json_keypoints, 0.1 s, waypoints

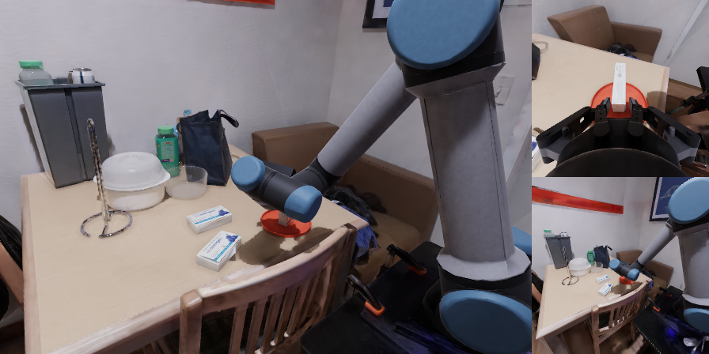R 481 68 71, 25 -70 -66, -94 -34 0, 39. Camera -61 643 526, 67 -61 -41, -65 -76 6
{"arm": {"points": [450.4, 152.3, 150.7, 508.7, 78.1, 70.9, 452.9, 57.8, 71.0]}}

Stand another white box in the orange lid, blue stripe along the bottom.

{"arm": {"points": [441.3, 200.7, 178.1, 519.0, 133.6, 98.4, 425.0, 99.7, 97.9]}}
